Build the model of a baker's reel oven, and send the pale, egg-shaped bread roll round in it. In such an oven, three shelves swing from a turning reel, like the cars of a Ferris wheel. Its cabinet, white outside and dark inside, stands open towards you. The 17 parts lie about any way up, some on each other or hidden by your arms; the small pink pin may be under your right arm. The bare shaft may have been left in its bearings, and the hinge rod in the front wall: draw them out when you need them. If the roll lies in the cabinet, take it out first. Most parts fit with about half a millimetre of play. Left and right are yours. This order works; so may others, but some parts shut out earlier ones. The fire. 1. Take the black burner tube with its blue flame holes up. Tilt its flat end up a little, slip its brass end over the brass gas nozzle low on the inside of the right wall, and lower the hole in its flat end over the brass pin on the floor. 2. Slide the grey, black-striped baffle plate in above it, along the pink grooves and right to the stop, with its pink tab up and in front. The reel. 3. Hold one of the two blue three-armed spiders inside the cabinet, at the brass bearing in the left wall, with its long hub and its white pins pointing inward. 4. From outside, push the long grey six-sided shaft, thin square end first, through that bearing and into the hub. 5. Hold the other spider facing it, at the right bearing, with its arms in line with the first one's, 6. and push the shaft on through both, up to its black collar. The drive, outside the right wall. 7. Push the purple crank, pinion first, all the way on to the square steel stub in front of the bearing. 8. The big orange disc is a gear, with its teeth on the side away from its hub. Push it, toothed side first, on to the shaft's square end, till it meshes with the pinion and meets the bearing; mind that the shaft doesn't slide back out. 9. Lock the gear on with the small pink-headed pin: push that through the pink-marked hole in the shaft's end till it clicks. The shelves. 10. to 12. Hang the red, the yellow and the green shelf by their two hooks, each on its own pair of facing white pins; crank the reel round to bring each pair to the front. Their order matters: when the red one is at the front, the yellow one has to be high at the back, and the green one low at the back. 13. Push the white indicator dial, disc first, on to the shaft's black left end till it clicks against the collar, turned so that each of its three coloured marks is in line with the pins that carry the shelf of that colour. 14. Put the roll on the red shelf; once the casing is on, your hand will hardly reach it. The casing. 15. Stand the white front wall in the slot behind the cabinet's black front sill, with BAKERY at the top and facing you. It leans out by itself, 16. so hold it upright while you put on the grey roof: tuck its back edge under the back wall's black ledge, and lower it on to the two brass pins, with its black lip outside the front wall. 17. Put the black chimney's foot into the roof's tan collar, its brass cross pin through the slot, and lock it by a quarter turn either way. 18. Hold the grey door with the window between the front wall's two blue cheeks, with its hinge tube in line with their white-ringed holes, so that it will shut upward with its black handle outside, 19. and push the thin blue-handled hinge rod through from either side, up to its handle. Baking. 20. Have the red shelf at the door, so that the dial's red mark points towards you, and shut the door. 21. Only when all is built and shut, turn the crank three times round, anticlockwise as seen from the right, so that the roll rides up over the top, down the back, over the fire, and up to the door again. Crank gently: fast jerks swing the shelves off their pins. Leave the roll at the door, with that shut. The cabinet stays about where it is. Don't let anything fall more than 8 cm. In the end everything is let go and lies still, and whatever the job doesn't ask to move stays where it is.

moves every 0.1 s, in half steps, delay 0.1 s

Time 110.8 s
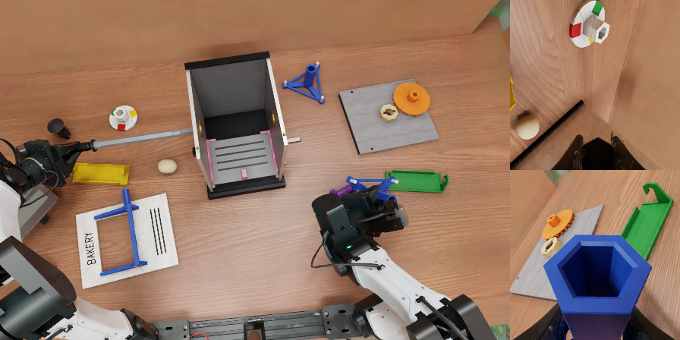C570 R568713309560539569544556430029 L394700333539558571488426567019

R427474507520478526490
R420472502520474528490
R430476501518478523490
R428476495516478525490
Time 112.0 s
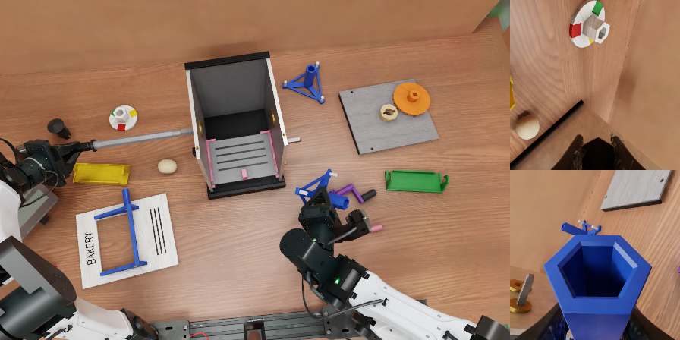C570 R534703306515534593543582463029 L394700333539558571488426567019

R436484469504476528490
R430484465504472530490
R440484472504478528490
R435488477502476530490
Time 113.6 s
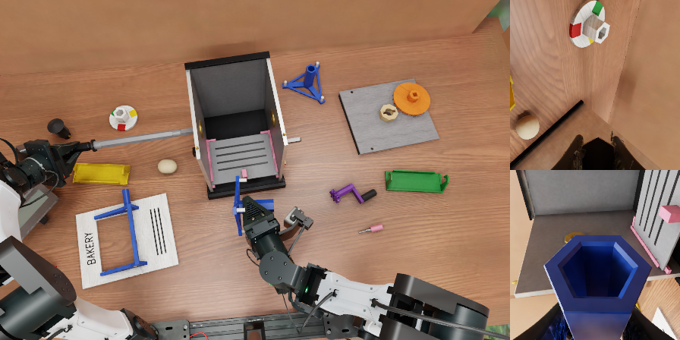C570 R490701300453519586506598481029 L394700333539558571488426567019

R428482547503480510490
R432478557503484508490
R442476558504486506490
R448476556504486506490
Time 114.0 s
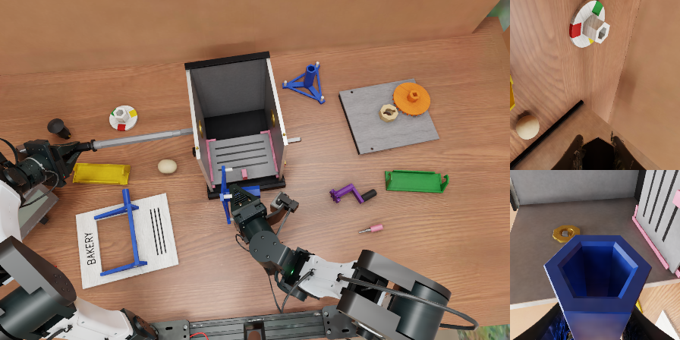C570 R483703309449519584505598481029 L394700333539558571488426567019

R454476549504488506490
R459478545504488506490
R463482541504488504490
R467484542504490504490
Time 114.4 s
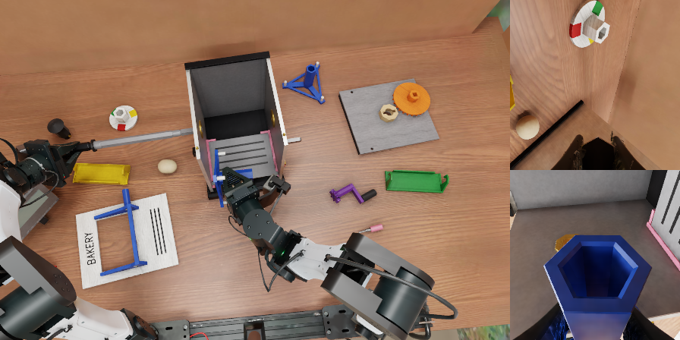C570 R479702318448518584503598481029 L394700333539558571488426567019

R470482526504490504490
R470482522504490504490
R472480524504490504490
R474482526504492502490
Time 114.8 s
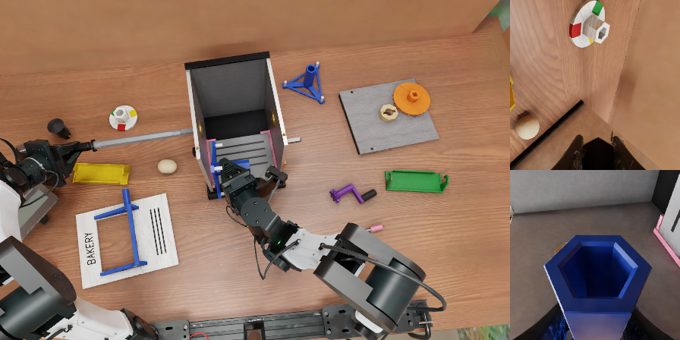C570 R478702323447518583503598481029 L394700333539558571488426567019

R477482518504492502490
R477482514504492504490
R477482516504492504490
R476482520504494504490
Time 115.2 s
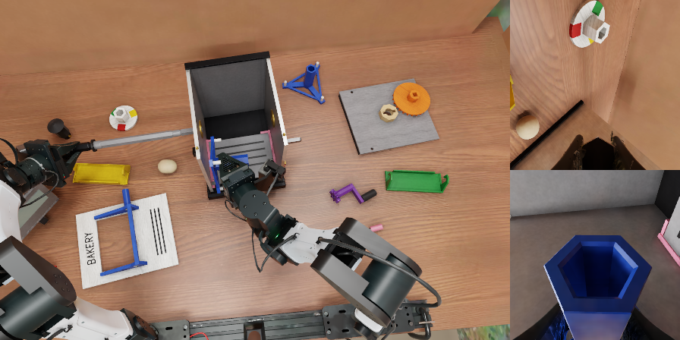C570 R477702326447518583504598481029 L394700333539558571488426567019

R477480518504494504490
R477480516504492504490
R479480515504492504490
R479482511504492502490
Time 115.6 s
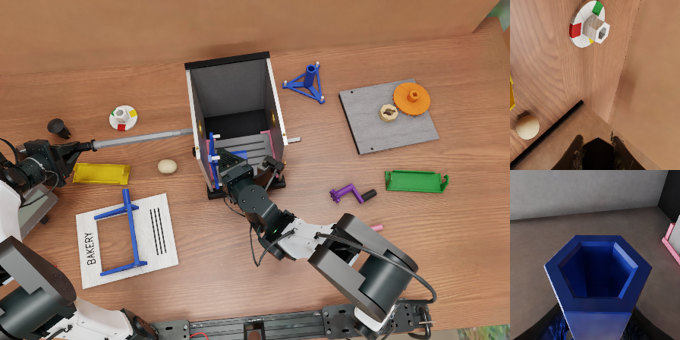C570 R476702329447518583503598481029 L394700333539558571488426567019

R479482507504494502490
R480482505504494504490
R482482503504494504490
R482482503504494504490
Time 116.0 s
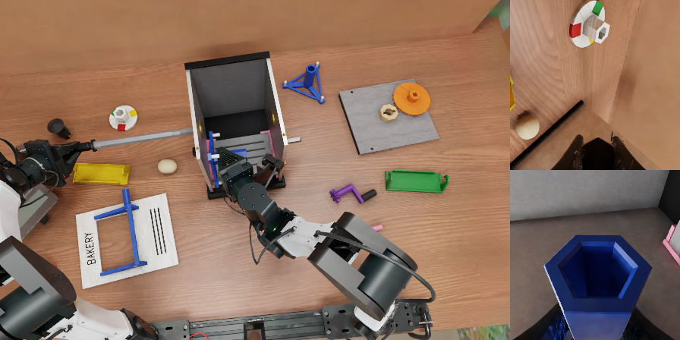C570 R476702330447519583504598481029 L394700333539558571488426567019

R482480503504494504490
R482480503504494504490
R482480503504494504490
R482480503504494504490
R482480503504494504490
R484484501504494504490
R490490499
R494496500
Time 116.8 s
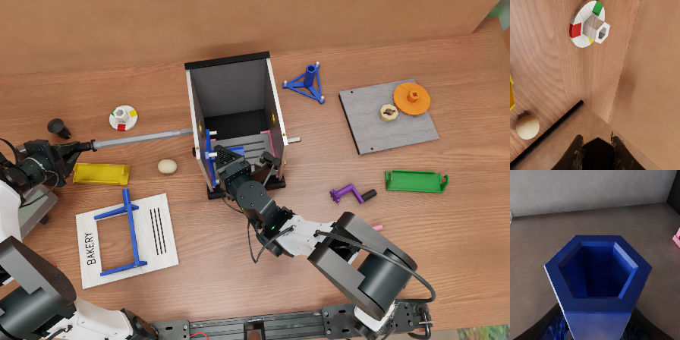C570 R474700330445517582503598482029 L394700333539558571488426567019

R496496500
R496496502
R496496502
R498496502
R498494502
R498494502
R498494502
R498494502
R498496502
R498496502
hold
R500496502
R500496504
R500496506
R499496514
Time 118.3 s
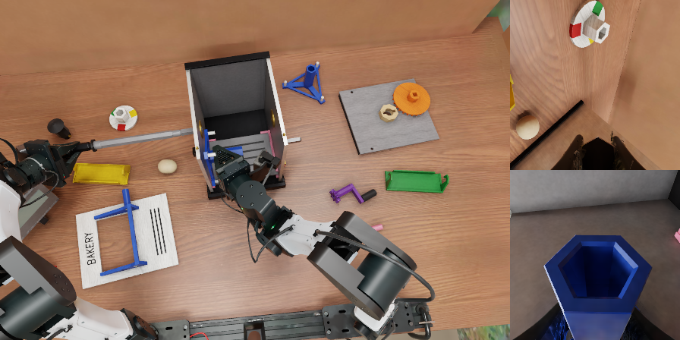C570 R474700330444517581503598482029 L394700333539558571488426567019

R499496520
R498498526500498500490
R498500528
R496502530
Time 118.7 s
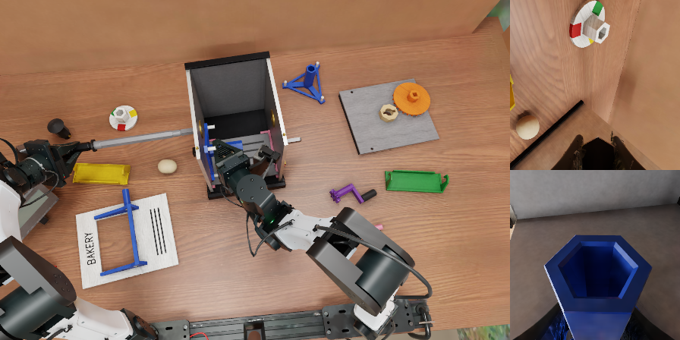C570 R473699334444515582502599483029 L394700333539558571488426567019

R494504530
R492504529
R492504529
R492504527
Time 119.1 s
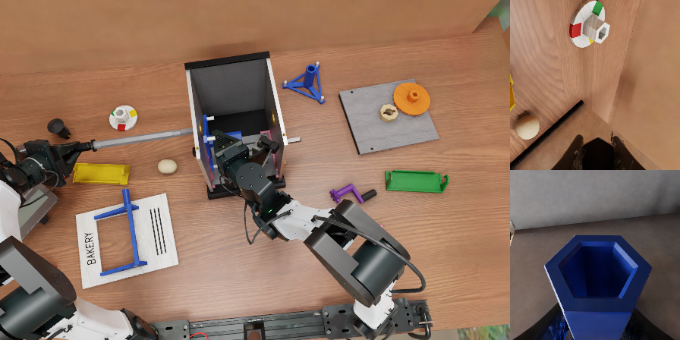C570 R473699339444515581502598483029 L394700333539558571488426567019

R494504526
R495506516
R495506512
R495506512
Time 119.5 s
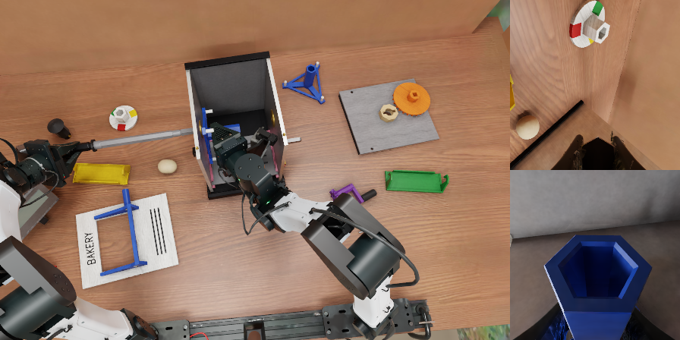C570 R472699343444515581502598483029 L394700333539558571488426567019

R497504512
R497504512
R495506514
R495506514
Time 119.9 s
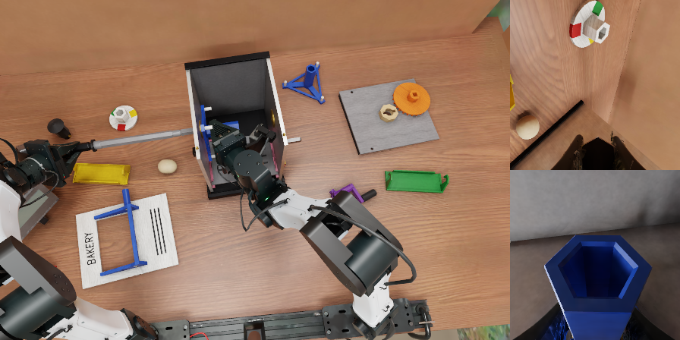C570 R471698345443515581502598483029 L394700333539558571488426567019

R497506512
R499506510
R500504506
R500506504
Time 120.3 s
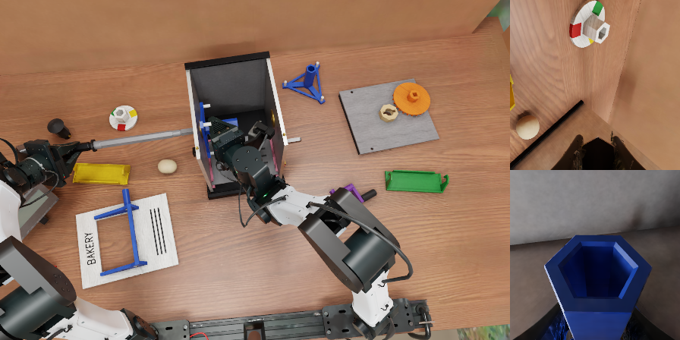C570 R470698347443515581502598483029 L394700333539558571488426567019

R500506502
R500506502
R500506502
R500506502
R500504502
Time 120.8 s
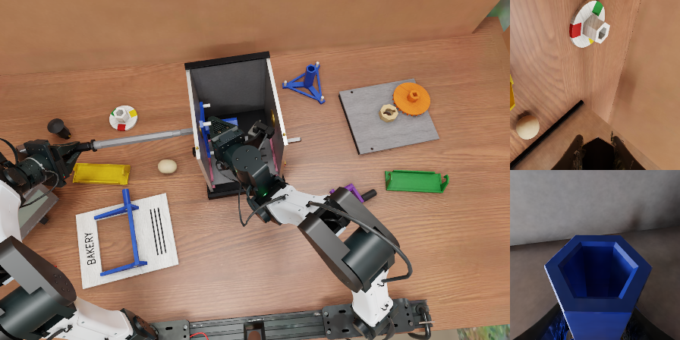C570 R470699347443516581502598482029 L394700333539558571488426567019

hold
hold
R502504500
R502504500
hold
hold
R500504500
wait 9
R500500500498500500504 L506502500500498500504
L510502501502498502500
L518502501
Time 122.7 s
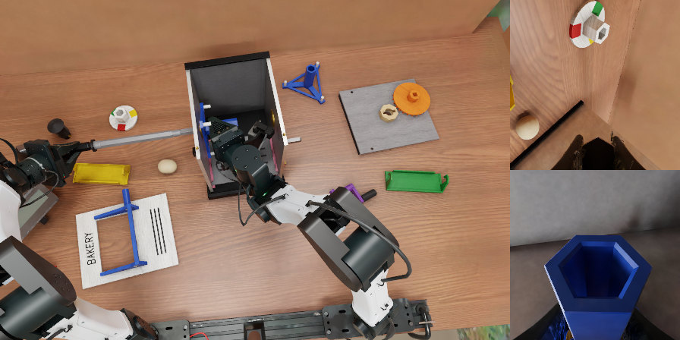C570 R470700347443517581503598481029 L394700333539558572488426566019

R500494500 L528502498502498500500
R500494500 L536496501
R500494500 L538494501
R498494498 L538494501
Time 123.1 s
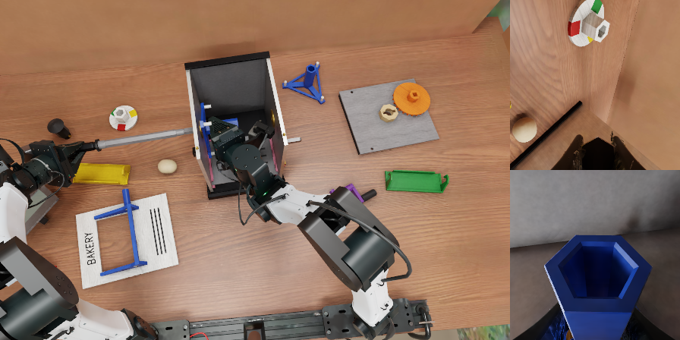C570 R471700348444518581503598481029 L397701334539557573487425565019

R498494498 L536494501
R498494498 L534494500
R498494498 L534492500
R500494500 L534492500
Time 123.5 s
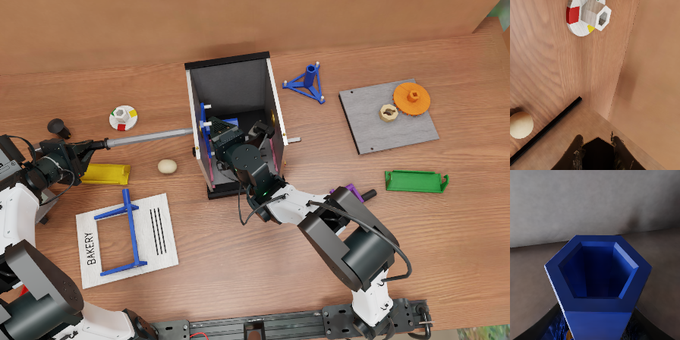C570 R471700348444518581503598481029 L402701335539557573487425565019

R500494500 L534494500
R500494500 L534494500
R498494500 L534494500
R500494500 L524494498
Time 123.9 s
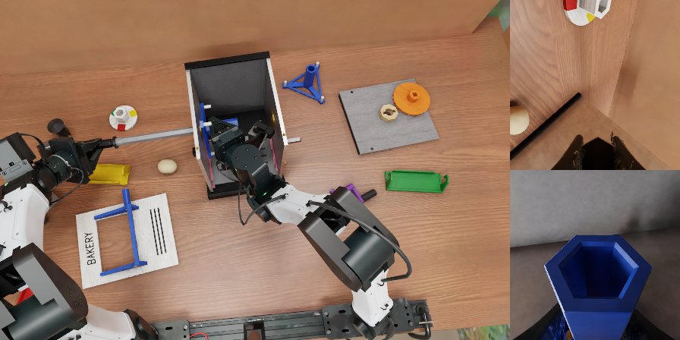C570 R470700347444518581503598481029 L407701336539557572487425565019

R500494500 L522494498
R500496498 L524496500
R500496498 L528496500
L532496502
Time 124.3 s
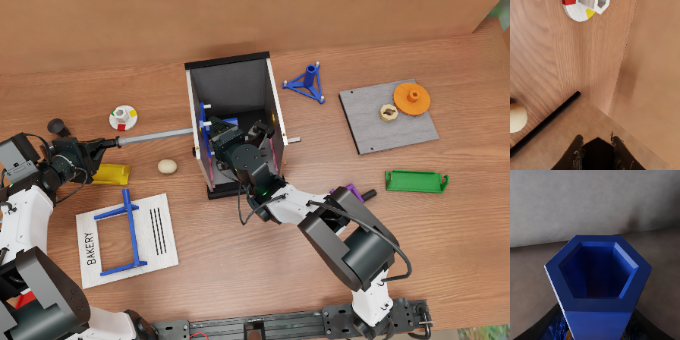C570 R470700348444517581503598481029 L408700336538557573487425565019

R500496498 L536498503
R500496498 L536498503
L536498501
R498496500 L536496501500506496500
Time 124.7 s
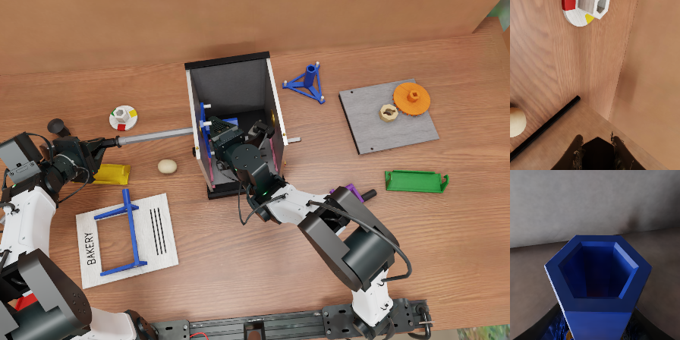C570 R470700348444517581503598481029 L408701336535558574487425565019

R496498500 L536496499502506494500
R496496500 L536496499502506494500
R494498500 L536496499500506494500
R494498500 L536496499500506494500
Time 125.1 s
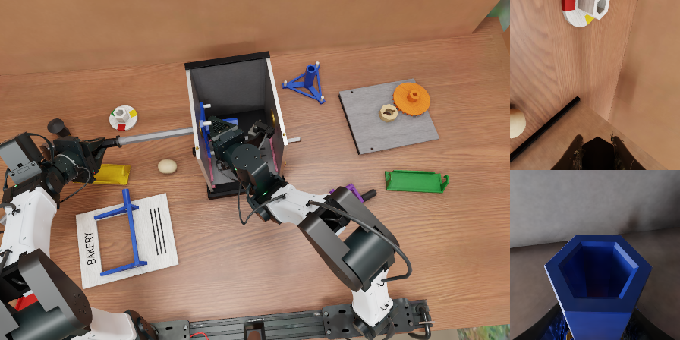C570 R470700348443517581503598481029 L408701336534558574487425565019

R494498500 L536494499500506496500
R494498500 L536494499500506496500
R494498500 L536496499500506496500
R494498500 L536494499500506494500
L534494498502506496500
L528494496502506496500
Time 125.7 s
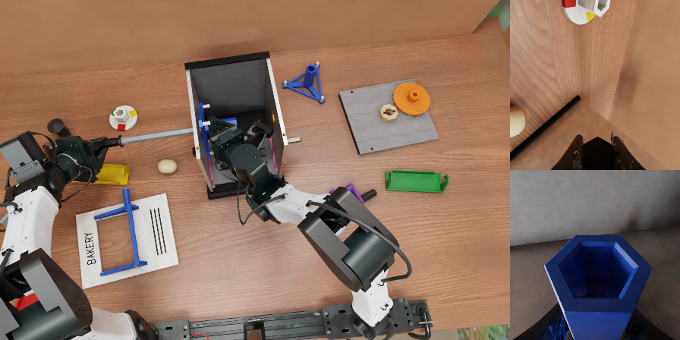C570 R470700348443517581503598481029 L409701336535558574487425565019

L528494496502506496500
L528494496502506496500
L528494496502506496500
L528494496502506496500
L526494496502506496500
L524492498502506496500
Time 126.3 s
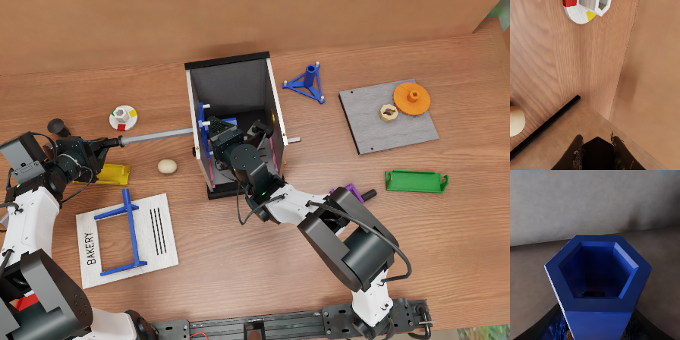C570 R470699348444517581503598481029 L409701336534558574487425565019

L522492498502508496500
L520492499502508496500
L520492499502508496500
L520492499502508496500
L520492499502508496500
L520492499502508496500
L520492499502506496500
L518492499502506496500
R500496496 L518494499502506496500
R501492492 L518494499502506496500
R501492492 L520494499502506496500
R501492492 L520494499502506496500
R501492492 L520494499502506496500
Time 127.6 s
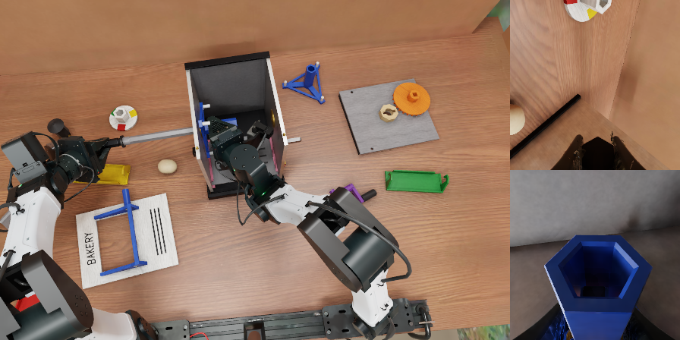C570 R470700348444517581503598481029 L410701336534558574487426565019

R501492492 L518494499502506496500
R501492492 L518494499502506496500
R501492492 L518494499502506496500
R501492492 L518494499502506496500
R501492492 L518494499502506496500
R501492492 L518494499502506496500
R501492492 L518494499502506496500
R501492492 L514488495506508494500
R501492492 L509484489510508495500
R501492492 L515486489510510495500
R501492492 L517488491510510495500
R501492492 L512512499504508494500
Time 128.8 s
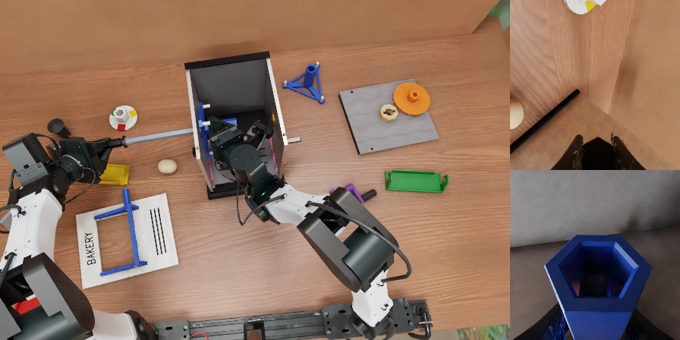C570 R470700348444518581503598481029 L412700336536557574487425564019

R501492492 L512532501498506494500
R501492492 L512528505498506494500
R502492494 L510524507500506494500
R500492494 L507512511500506496500
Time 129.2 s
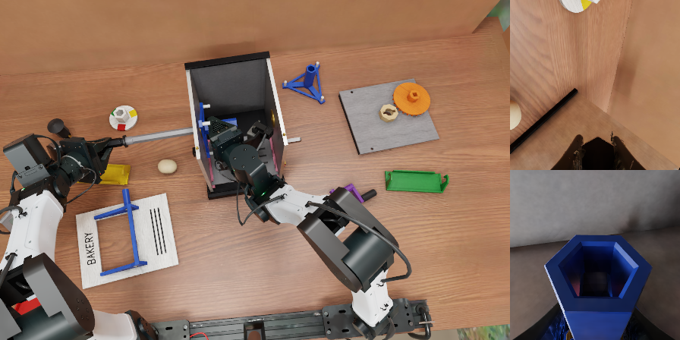C570 R470700348444518581503598481029 L412700336536555575488423563019

R500492494 L503498512498506498500
R502492494 L503482510500506500500
R502492494 L505466508502506502500
R500492494 L503474508504506500500
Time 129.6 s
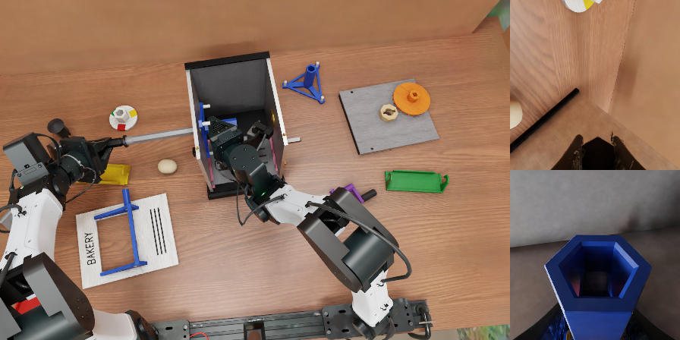C570 R470700348444518581503598481029 L412700336536557574487425565019

R502492494 L503480508506506500500
R502492494 L503488508506506498500
R500492494 L504494506504506498500
R500492494 L504500506504506496500
R500492494 L504502506502506496500
R502492494 L504502504502506496500
R500492494 L504502506502506496500
R500492494 L504502506502506496500
R500492494 L504500506502506496500
R500494494 L504500506502506496500
R502492494 L504500506502506496500
R500494494 L504502506502506496500
R500494494 L504500506502506496500
R500494494 L504500506502504496500
R502494494 L504500506502504496500
R500494494 L504502506502504496500
R500496494 L502502506502504498500
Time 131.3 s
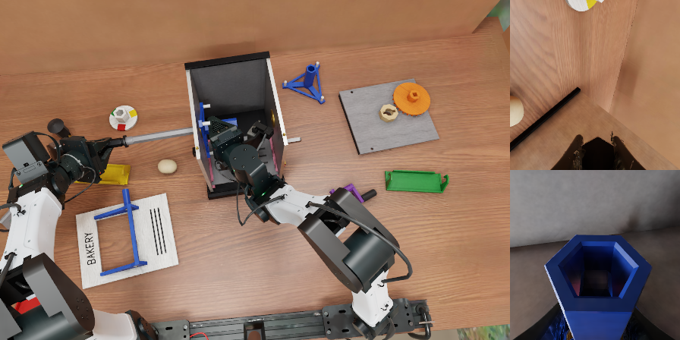C570 R470699347445518581503598481029 L412700336537558573487426565019

R500496494 L502502504
R500496494 L502502504
R500496494 L502502506
R500496494 L502502506
R500496496 L502502506
R500496496 L500502506
R500496496 L500502504
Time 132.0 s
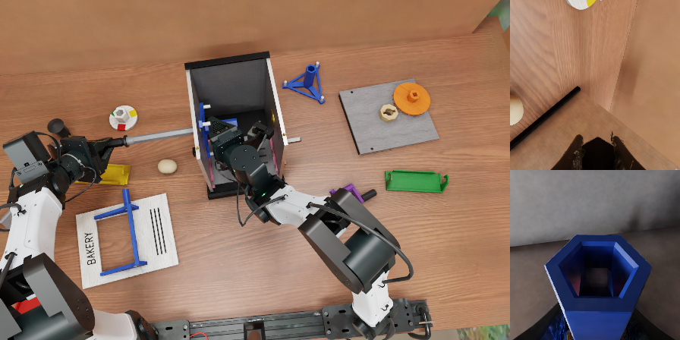C570 R470699347445518581503598481029 L413700336537558573487425565019

R500496496 L500502504
R500496498 L500502504
R500496496 L500502504
R498496498 L500502504
R498496498 L498502504
R498496498 L498500504
R498496498
R498496498 L498498502
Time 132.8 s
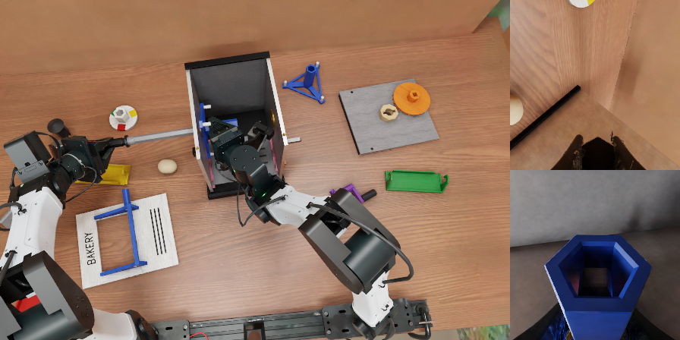C570 R470699347445518581503598480029 L413700336538557573487425565019

R498496498 L496498504
R498496498 L494498504
R498496498 L492500503502498502500
R498496498 L494498504
R498496498 L498498504
R498496498 L496500502
R498496498
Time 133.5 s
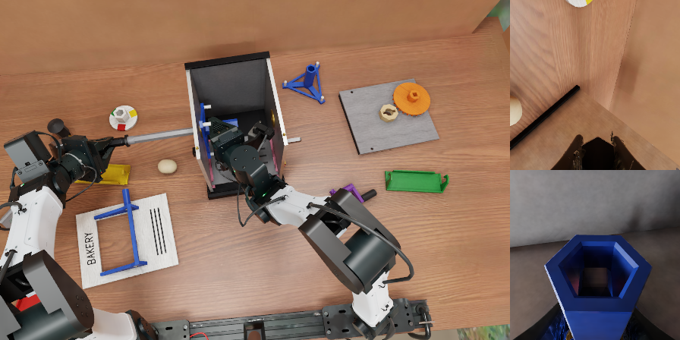C570 R470699347445518581503598481029 L413700336539557573488425565019

R498498498 L496502500
R498496498 L496502500
R498496498 L496502500
R498496498 L496502500
R496496498 L496502500
R496498498 L496502500
R496498498 L496502500
R496498498 L496504498
R496498498 L496504500
R496498498 L496504498
R496498498 L496504498
R496498498 L496504498
R496498498 L496504498
R496498498 L496504498
R496498498 L496504498
R496498498 L496504498
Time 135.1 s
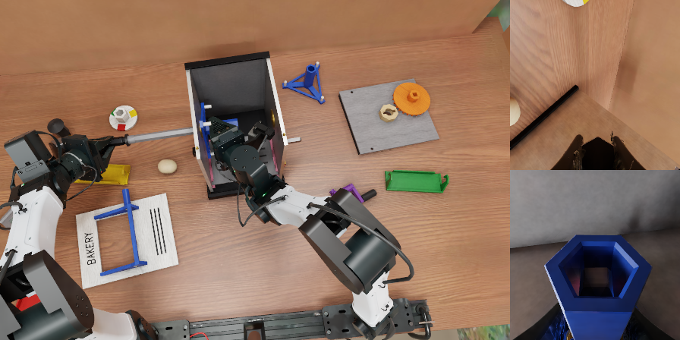C570 R471699347445518582503598481029 L413700337539556573488424564019

R496498498 L496504498
R496498498 L496502498
R496498498 L496502500
R496498498 L496502500
R496498498 L496502500
R496498498 L496502498
R496498498 L496502500
R496502500500498500514 L496502500
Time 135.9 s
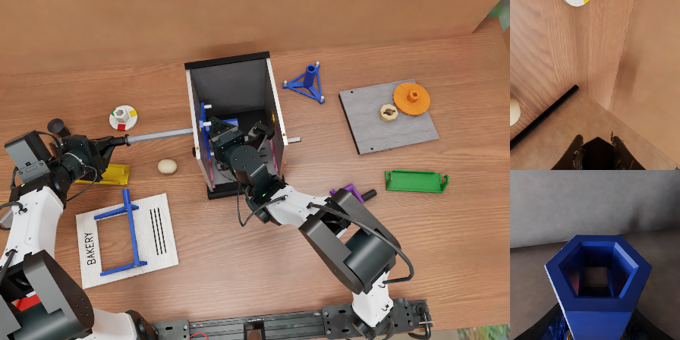C570 R471699347445518582503598481029 L413700337539556573488424564019

R498506504500498500506 L496502500
R502510506 L494502498
R511516515498506496500 L492502497
R511514517498508496500 L492502497
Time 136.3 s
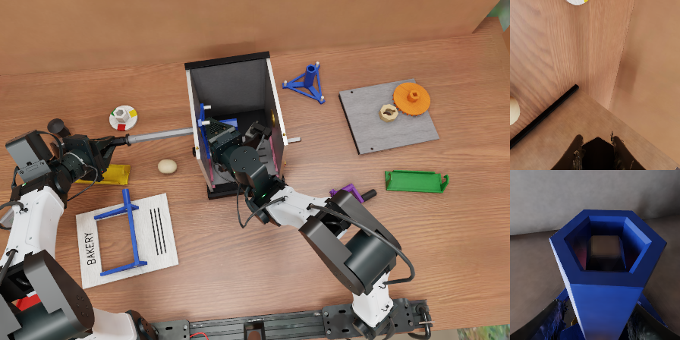C570 R469698345441517579502598481035 L414700337539556573488424564019

R513514517498508496500 L492502497
R513512513500508496500 L492502497
R513512509500510496500 L492502497
R516510497501510492500 L492502497
R519508487501512490500 L494502498
R524506474503514486500 L492500499
R526504468505516484500 L492500499
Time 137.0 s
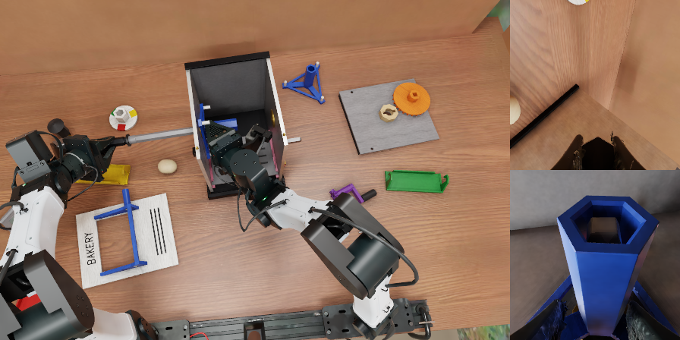C570 R469697343441517579503598481035 L414700337539556573487425565019

R531502462505518482500 L494500500
R535512458503520480500 L492500499
R540518453502522478500 L492500499
R550522451500526476500 L492498499
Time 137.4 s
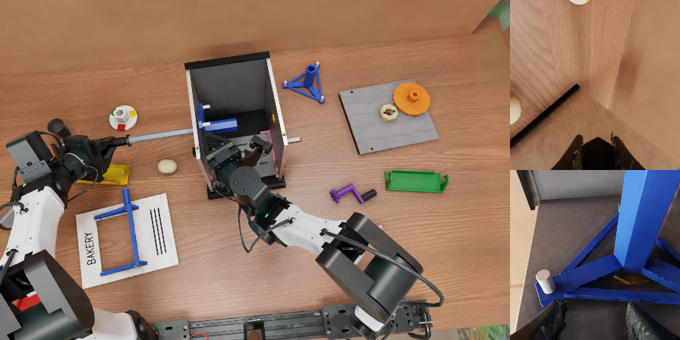C570 R468690332440512579503599486035 L414701337539556573487425565019

R559522456500530476500 L492498499
R561518456502532476500 L492498499
R555530482500530476500 L492498499
R558526498502532472500 L492498499
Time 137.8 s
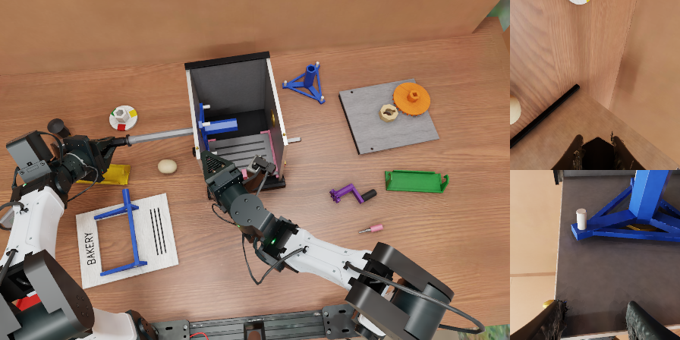C570 R470683319441511580504599489035 L414701337539556573487425565019

R564522507500532466500 L492498499
R572502527503530458520 L494498500
R578480552507530454520 L494498500
R584460580510526449510 L494498500
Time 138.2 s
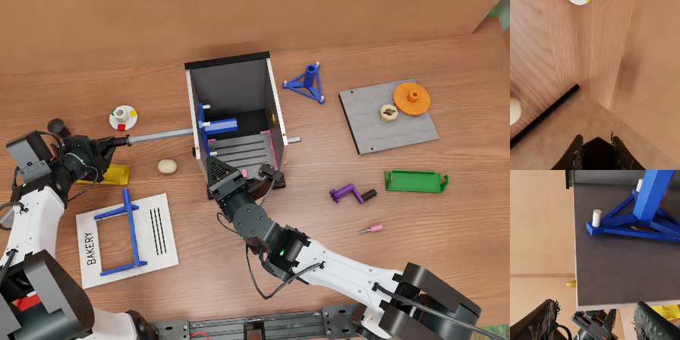C570 R475680315445516582514598490049 L414701337539556573487425565019

R589438601510524445500 L494498500
R597426595510518445500 L494498500
R600424583510512447500 L496498500
R595446575510510451500 L496498500
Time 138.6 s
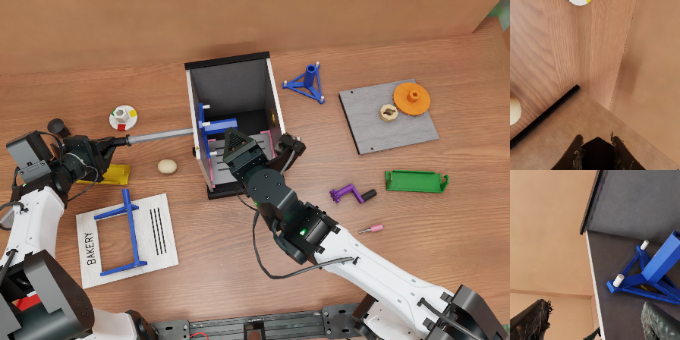C570 R488667325455525586535593491054 L413701337538557573487425565019

R585466572509510453500
R570494563505510456500
R567518573505514458500
R568530587507518460500
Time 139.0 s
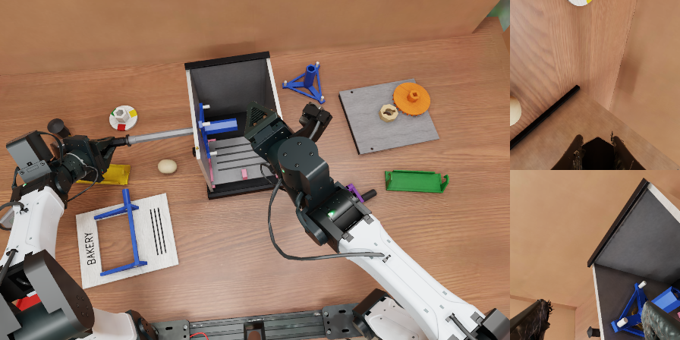C570 R499657333458526587548587497054 L413701337538557573487425565019

R564540587505518462500
R561560593503520462500
R561572597505522462500
R567582603505524462500
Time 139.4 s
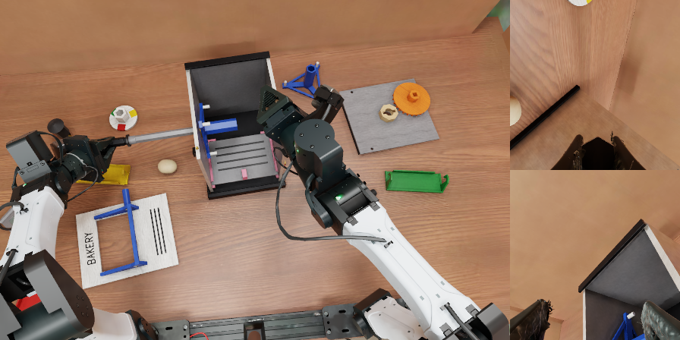C570 R506655342463521590556583504054 L413701337538557573487425565019

R556588580496522466500
R565600575492522465500
R573604577494524466500
R567606569490524467500
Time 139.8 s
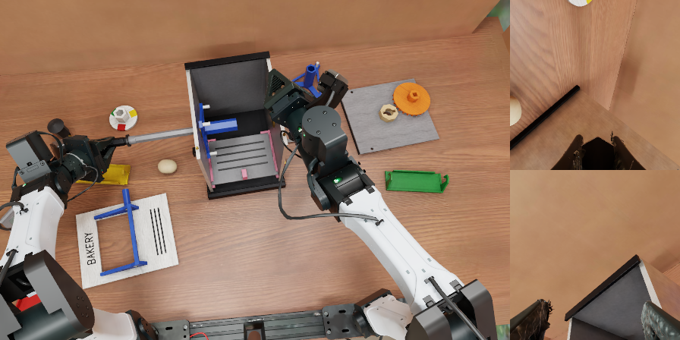C570 R510656351467515593562578509054 L413701337538557573487425565019

R569620569487524465500
R560604557488522471500
R576610562490524469500
R587618567490526467500
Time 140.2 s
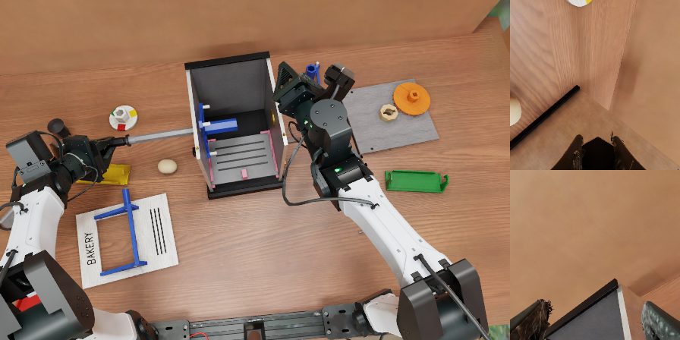C570 R515660358472512595568572511054 L413700337538557573488425565019

R578616558486526469500
R580624558484526469500
R567606547486522473500
R576620556486524469500
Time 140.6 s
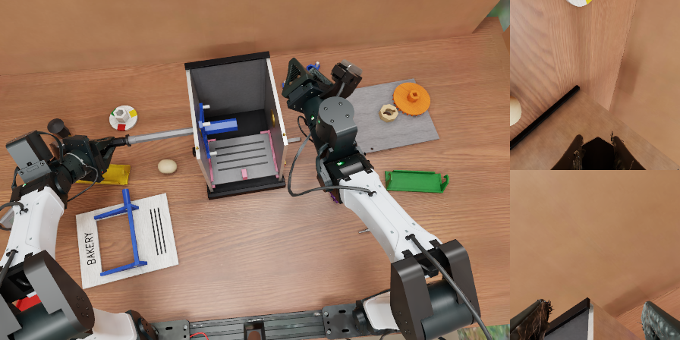C570 R521664363476509597574567512054 L413700336538557573488425565019

R580634562487524463500
R572630551484524467500
R571634547482524467500
R564634551487522465500
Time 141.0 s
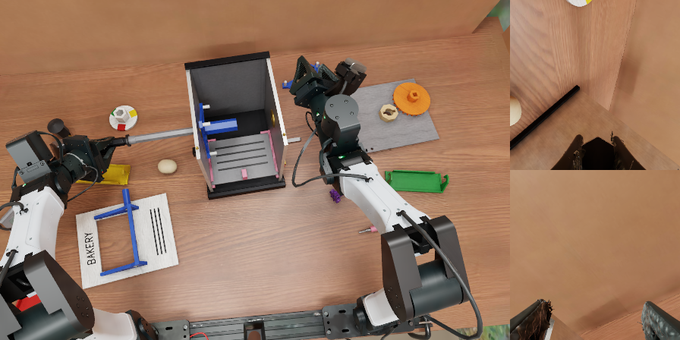C570 R526670369480507598580559512054 L413700336538557573488425565019

R561626545484522469500
R559646548481522464500
R555634548487520465500
R555652550487520459500
